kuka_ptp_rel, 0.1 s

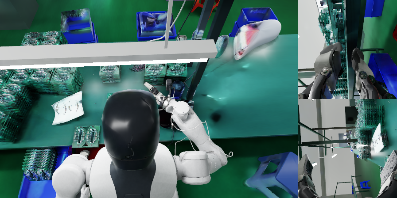R joints -67 -51 71 -129 49 37 5, 447 -61 361, 68 73 -9, -6 -6 -100, 120. L joints 133 -77 -94 -86 159 51 8, 197 360 2, 100 0 -7, -7 0 -100, 15. Camera -111 -48 1216, 50 -3 -87, -5 -100 0

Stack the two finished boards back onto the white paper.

R: GRIP(120.1)
L: PTP_REL {A1 -0.68, A2 -0.01, A3 0.09, A4 0.69, A5 -0.13, A6 0.39, A7 0.29}
L: GRIP(14.0)
